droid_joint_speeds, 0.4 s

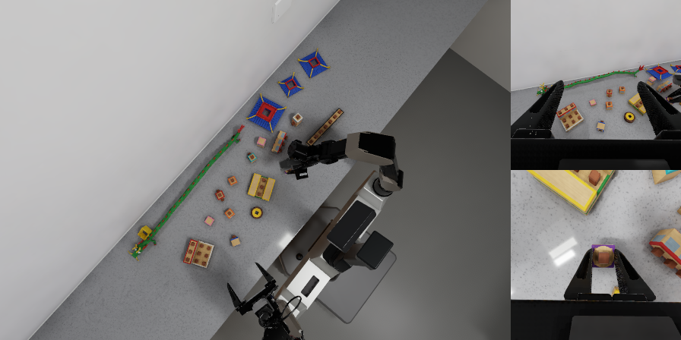R joints 29 112 -59 4 8 -25, 338 -110 60, 27 42 -87, 83 -56 -1, 30. L joints -11 40 -43 4 -4 0, 215 286 379, 97 -22 -11, -22 -97 -5, 99. Camera 294 142 1303, 11 -12 -99, -75 -67 0

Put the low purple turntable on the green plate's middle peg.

[0.46, 0.24, -0.78, 0.46, -0.64, 1.05, 1.00, 0.00, 0.00, 0.00, 0.00, 0.00, 0.00, 0.00]
